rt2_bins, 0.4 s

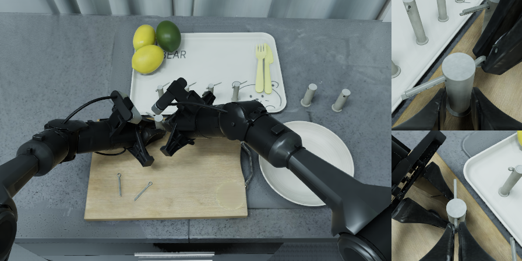R 390 81 78, 37 61 -70, 86 -50 1, 3. L 400 110 36, 45 -69 -57, -84 -54 -1, 19. Camera 5 11 705, 51 2 -86, 3 -100 -1

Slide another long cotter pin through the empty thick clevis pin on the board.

0 127 128 129 127 129 129 255 128 128 128 128 128 128 255
